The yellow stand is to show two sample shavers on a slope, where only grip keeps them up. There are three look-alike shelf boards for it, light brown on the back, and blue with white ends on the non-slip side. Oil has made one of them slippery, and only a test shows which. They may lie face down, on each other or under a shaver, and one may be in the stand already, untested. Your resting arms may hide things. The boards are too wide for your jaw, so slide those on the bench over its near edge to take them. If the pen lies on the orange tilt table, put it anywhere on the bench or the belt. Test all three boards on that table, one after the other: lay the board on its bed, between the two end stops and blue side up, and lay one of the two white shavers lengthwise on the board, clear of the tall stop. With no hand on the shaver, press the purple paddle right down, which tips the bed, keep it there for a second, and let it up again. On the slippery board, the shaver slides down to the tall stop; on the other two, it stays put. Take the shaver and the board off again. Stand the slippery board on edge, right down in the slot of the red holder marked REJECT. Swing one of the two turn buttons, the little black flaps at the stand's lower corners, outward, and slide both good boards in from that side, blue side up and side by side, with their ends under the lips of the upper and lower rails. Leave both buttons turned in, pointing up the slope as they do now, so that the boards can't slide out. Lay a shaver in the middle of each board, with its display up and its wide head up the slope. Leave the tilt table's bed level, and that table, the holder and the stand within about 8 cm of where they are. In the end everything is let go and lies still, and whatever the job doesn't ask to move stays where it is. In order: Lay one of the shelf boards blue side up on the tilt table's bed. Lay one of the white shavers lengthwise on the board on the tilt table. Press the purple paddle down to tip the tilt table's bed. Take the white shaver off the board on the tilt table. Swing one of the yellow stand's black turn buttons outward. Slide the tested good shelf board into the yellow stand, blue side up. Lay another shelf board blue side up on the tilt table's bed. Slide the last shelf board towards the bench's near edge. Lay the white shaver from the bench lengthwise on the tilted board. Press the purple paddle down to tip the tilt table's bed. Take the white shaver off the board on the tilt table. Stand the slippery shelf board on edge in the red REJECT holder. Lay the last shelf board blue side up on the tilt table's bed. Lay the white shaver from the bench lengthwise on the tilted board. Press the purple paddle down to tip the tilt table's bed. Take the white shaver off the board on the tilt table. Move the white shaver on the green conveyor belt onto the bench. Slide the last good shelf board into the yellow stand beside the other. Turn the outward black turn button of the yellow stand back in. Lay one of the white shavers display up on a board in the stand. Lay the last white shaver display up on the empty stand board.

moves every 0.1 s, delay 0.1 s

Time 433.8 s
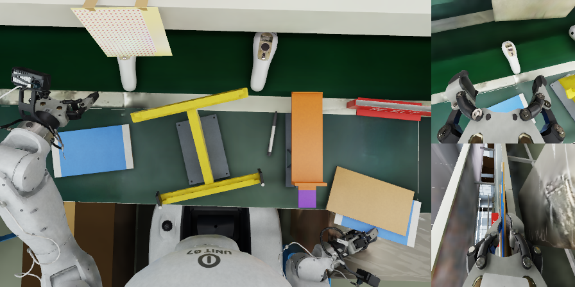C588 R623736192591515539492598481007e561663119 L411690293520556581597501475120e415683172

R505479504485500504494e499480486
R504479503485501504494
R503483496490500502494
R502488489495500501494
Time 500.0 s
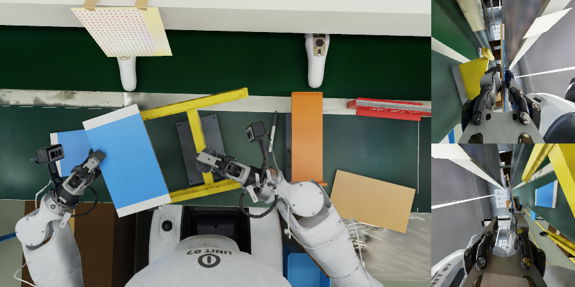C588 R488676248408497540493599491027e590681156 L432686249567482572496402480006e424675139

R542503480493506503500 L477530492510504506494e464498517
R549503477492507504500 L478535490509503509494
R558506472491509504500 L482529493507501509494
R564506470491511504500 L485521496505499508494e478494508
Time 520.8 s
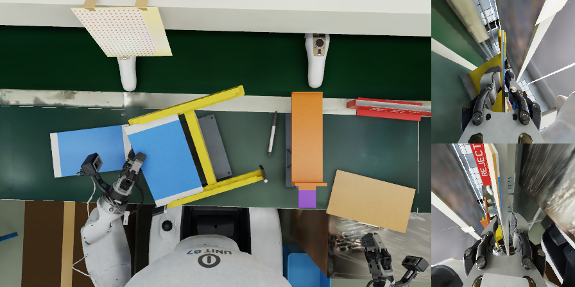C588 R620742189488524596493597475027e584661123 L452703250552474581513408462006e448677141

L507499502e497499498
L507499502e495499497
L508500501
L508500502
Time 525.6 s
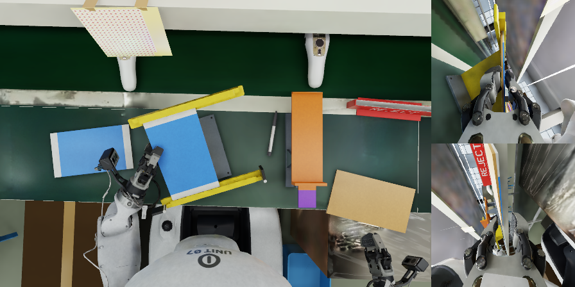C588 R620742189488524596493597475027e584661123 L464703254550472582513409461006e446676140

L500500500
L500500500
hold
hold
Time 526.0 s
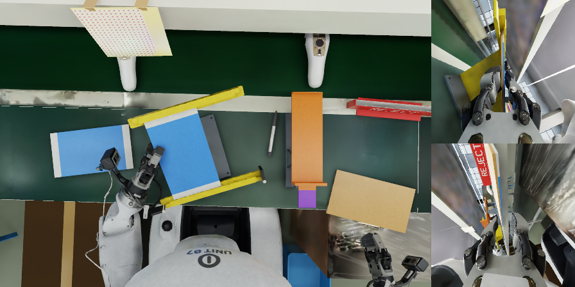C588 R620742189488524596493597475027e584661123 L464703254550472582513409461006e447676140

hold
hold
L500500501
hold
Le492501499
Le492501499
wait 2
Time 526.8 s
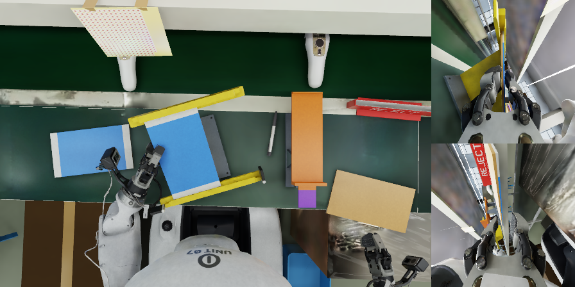C588 R620742189488524596493597475027e584661123 L464703254550472582513409461006e445676140

hold
L500501499500501501494
L500501499500502501494
hold
hold
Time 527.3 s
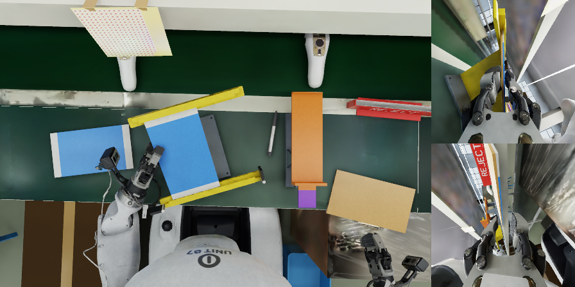C588 R620742189488524596493597475027e584661123 L464703254551472582513409461006e444676140

hold
hold
L500500500500501500516
L500500500500500500516
L500500500500500500513
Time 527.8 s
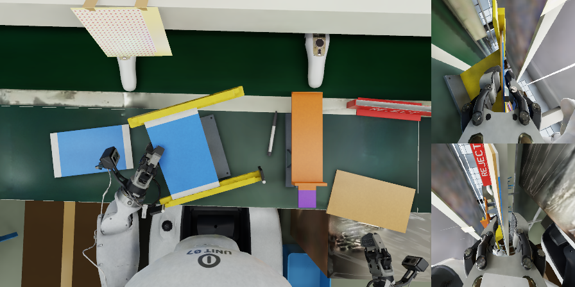C588 R620742189488524596493597475027e584661123 L464703254552472581513409461013e444677140

hold
hold
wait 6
R496500510500497500500
R493501520500494501500
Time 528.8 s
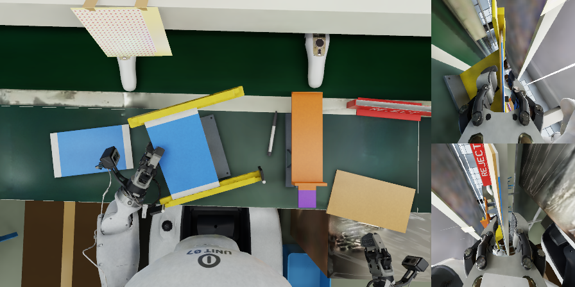C588 R620742190488524596494597475027e585661123 L464702254552472581513409461021e444677140

R491500528501493502500
R491500530501493503500
R492500526500493502500
R493499521500494501500
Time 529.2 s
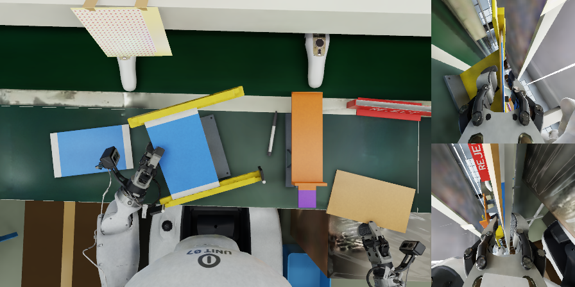C588 R616743199478524595493596474027e588662126 L464703254552472581513409461021e444677140

R496499511501497501473e499505504
R498500504501499501473e496505502
R501501501500501500485
R500502499499501500489
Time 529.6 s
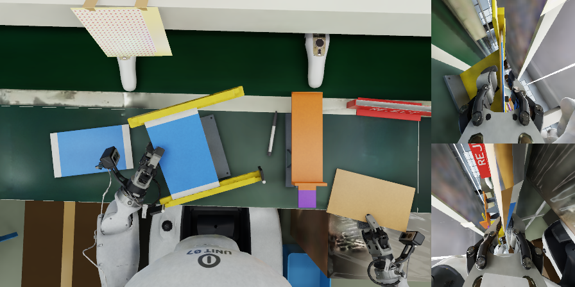C588 R615742204474522594494597475012e589664128 L464703254552472581513409461021e444677140

R500501499499501501489
R499502498499500501489
R499502498
R500502498
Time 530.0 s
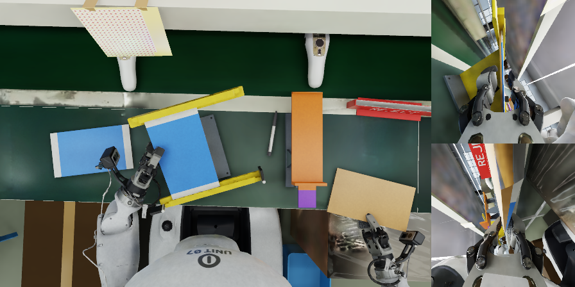C588 R615742204474522594493597475012e589664128 L464703254551472581513409461021e444677140

R500502498
R500501499
R500501499
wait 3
R500488501 L486501496
R500475503 L472501492
R500466505 L469504492499501502500
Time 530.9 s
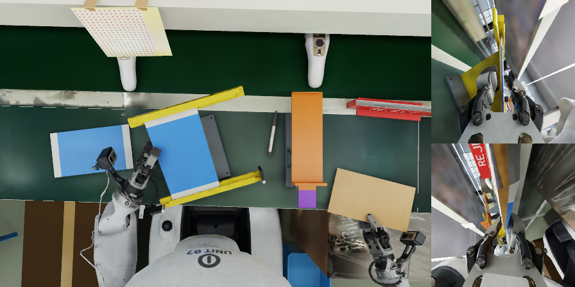C588 R615739204474523594493596474010e588661126 L460702254551472581512409461021e441677140

R500463506500500499492 L472504494499502503500
R501463508501500499494 L471510501498505509500
R502462510502499499494 L468516506497509514500
R501469511504497496494 L462518513497514520528
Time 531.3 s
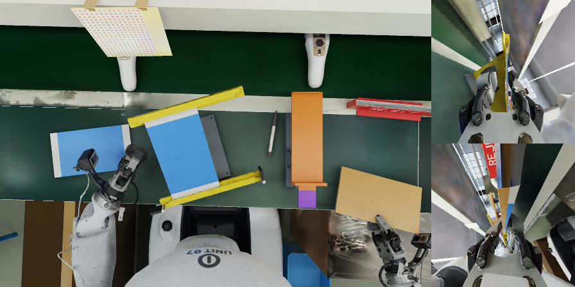C588 R616726207475524594493596474007e588652119 L448705252557478579517409462021e427676140

R498477511506495493494 L458521515496518525528e443500533
R493483516509495483494 L458520516496519527518e445496539
R489484521511494475494 L461518515497520527500
R486483524510499470494 L466517513497521527500
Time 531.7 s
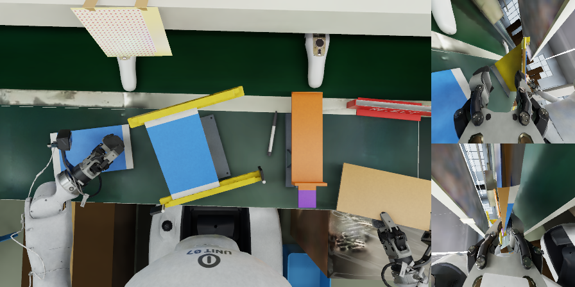C588 R614719211473521594512598481007e586650117 L432714257578506562538417460049e406675153

R486483525508503467494e451517491 L470516511497522527500
R485480525507504467494e439523495 L475514509497522526500
R489478528507506467494 L478512509498522526500
R489477529508505466494 L483510507498523526500
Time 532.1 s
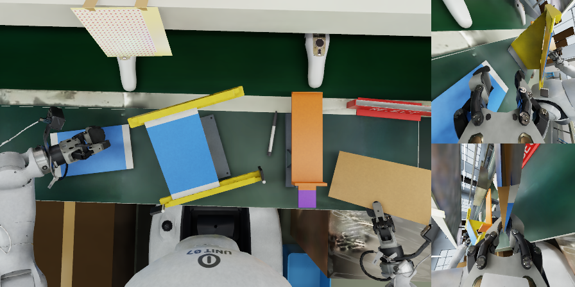C588 R609716220486526596555582486007e568656115 L420722260585541535553432449049e389668170

R487477529508503466494 L485508506498523526500e476475537
R487476529509501467494 L487507506498523525500e479474535
R488475528510500467494e462518521 L488508504498523526500
R488476528511497467494e475515520 L490508505498524525500
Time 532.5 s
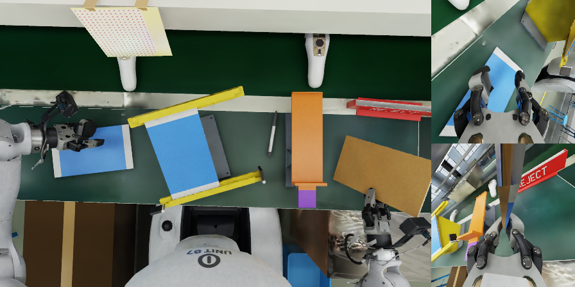C588 R605709230501521598588546489007e546666122 L412726261570571506556451433049e381660184

R484478528511494468494 L492506506498524524500e497485535
R484479528513492469494 L492505508498524524500e496480536
R486479527515490470494e519509503 L490505506497525525500
R487483525516488472494e544504491 L491505506497525524500
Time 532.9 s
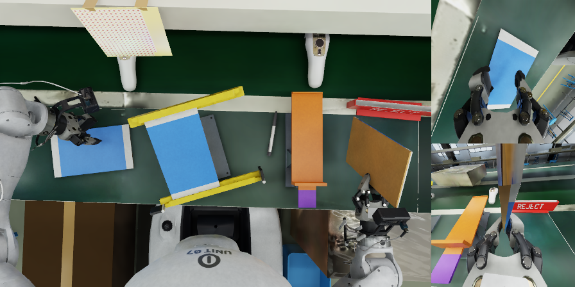C588 R600702240499506600600501501007e541672130 L407729263539591484545466417049e381654198

R481488523515485472494 L492504507497525524500
R481491522516484474494 L494503506498523521500
R483491522518483475494 L497501505499520518500
R485493522519483476494e555513522 L500501503499516513500
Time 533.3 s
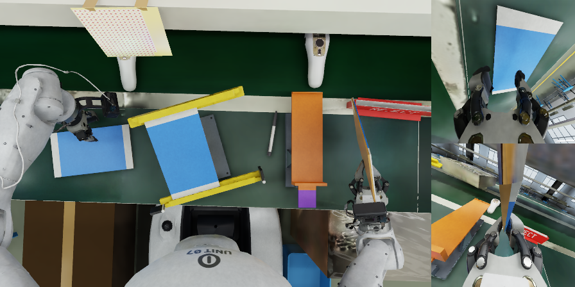C588 R594697249478488597590459515007e559675131 L404731265502597474526474407049e382646211

R486495521520482478494e554512529 L501500503499513510500
R485499519520481478494 L500500502499507506500
R486501518521482478494 L501499502500502502500
R487504517521483478494 Le499488506
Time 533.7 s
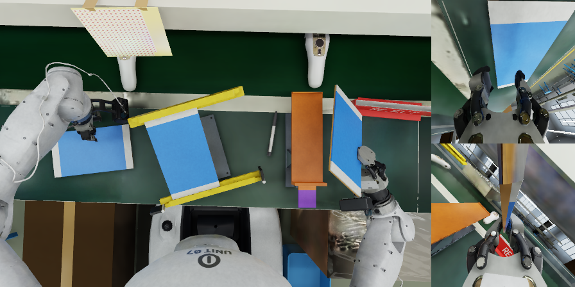C588 R587696256449474582566427518007e578680143 L404731266488596473515475404049e384643216

R488506517520484477494e544499547 Le498485507
R489509517518485476494e544492544 L496498501
R488512514516484475494 L498499501
R488515512511487477494
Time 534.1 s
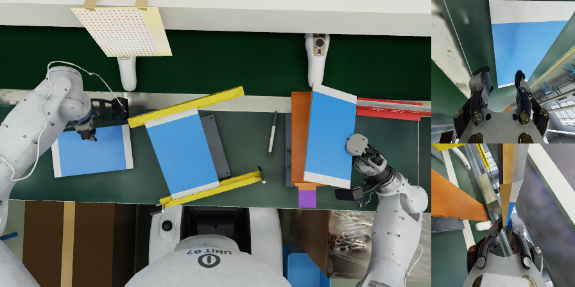C588 R581700261424477560533406506007e594680159 L404731266487596474516476404049e384640218

R490515511507490478494e530483522 Le499485507
R492512508503493483494e528480512 Le500483509
R494511505500494486494 L496498501
R495506502500497492494
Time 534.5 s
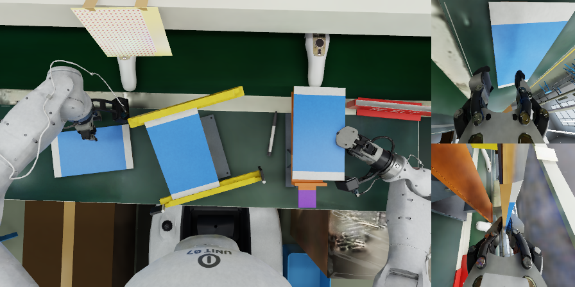C588 R577707265413496549505400501007e604674168 L404731266487596474515476404049e384637220

R498498502e506495501
R499497501
R499497500
R500497501
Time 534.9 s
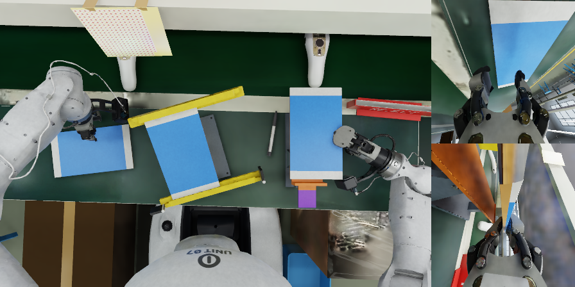C588 R577708265412500548500400501007e606673168 L404731266487596474515476404049e384636220

R500497501
R500497501
hold
hold
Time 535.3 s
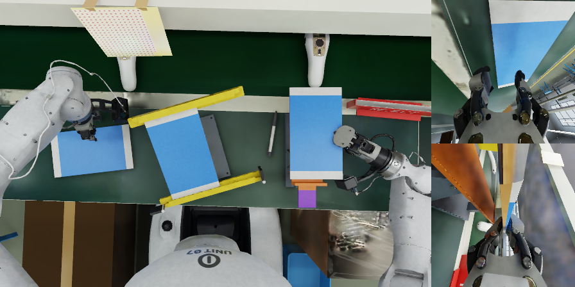C588 R576707265412500548500400500007e607673168 L404731266487596474515476404049e384636220

hold
hold
R502505498
R504509496501501501494
R503515496
